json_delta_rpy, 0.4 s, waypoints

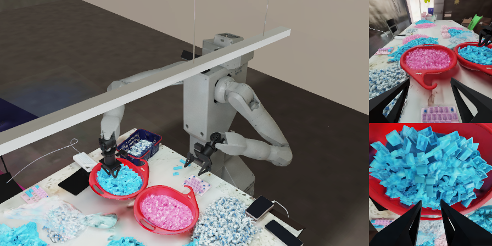R 705 -68 131, 0 0 -100, -5 100 0, 40. L 442 254 188, 93 1 -36, 0 -100 -3, 89. Base. Head 0 55. Camera 1411 1083 1344, -61 -56 -56, -67 74 0

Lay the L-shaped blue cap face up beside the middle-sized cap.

{"right": {"position": {"x": -1.0, "y": 1.9, "z": -33.3}, "rotation": {"roll": 0.1, "pitch": -0.1, "yaw": 0.4}, "grip": 0.46}, "left": {"position": {"x": 0.0, "y": 0.1, "z": 0.0}}, "base": {"forward": -0.1, "left": 0.0, "turn_left": 0.0}}
